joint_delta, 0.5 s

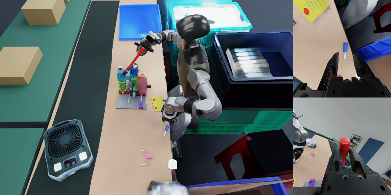R joints -30 -64 14 -31 52 -8 23, 254 -28 325, 33 91 23, 77 -40 49, 20. L joints 61 98 40 -48 3 15 -59, 119 216 63, -1 -5 -100, -90 43 -1, 33. Camera 260 737 948, -3 -61 -79, -100 5 0

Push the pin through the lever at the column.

R500500500500500500500480 L511530476497522537530501
